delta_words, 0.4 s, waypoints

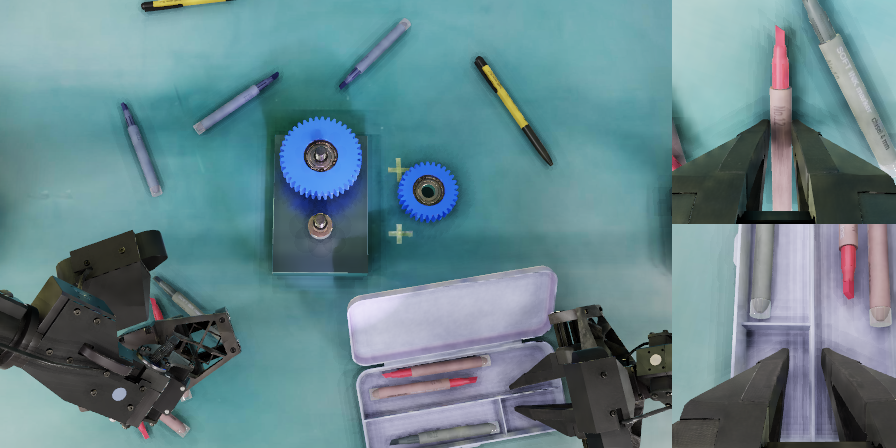R 209 787 -14, -67 73 -13, -18 1 98, 16. L -157 790 36, -8 97 21, 94 0 35, 10. Camera 804, 2 98 21, 100 -2 0

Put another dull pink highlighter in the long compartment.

R right 1 down 3 away 3 cw 1 tipright 1 close 1 L left 2 up 22 ccw 1 close 10
